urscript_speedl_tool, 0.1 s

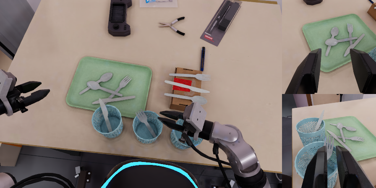R 61 504 142, -90 24 37, 39 5 92, 13. L -288 492 224, 60 48 64, 78 -15 -61, 40. Camera 669, 0 92 38, 100 0 0

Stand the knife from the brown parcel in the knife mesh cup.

speedl(in_tool([-0.007, 0.004, 0.009, 0.00, 0.00, 0.00]), a=5) # right
rq_move(213) # right
speedl(in_tool([0.000, 0.000, 0.000, 0.00, 0.00, 0.00]), a=5) # left
rq_move(129) # left
